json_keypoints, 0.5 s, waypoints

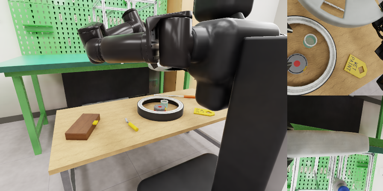R 463 -215 -21, 92 39 2, -7 13 99, 36. L 439 35 0, -1 -51 -86, -93 33 -18, 43. Camera -348 493 120, 85 -42 -33, -44 -90 0
{"right": {"points": [352.1, -262.0, -23.1, 464.7, -219.2, -48.8, 460.6, -211.8, 6.6]}, "left": {"points": [440.4, 96.0, 103.0, 409.6, 45.0, -5.8, 467.9, 24.1, 5.7]}}

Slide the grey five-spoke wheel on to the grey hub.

{"right": {"points": [340.7, -224.9, -52.4, 450.4, -176.4, -68.7, 448.3, -171.4, -37.6]}, "left": {"points": [479.6, 46.0, 146.8, 445.1, 21.6, 30.3, 493.9, -15.0, 39.9]}}
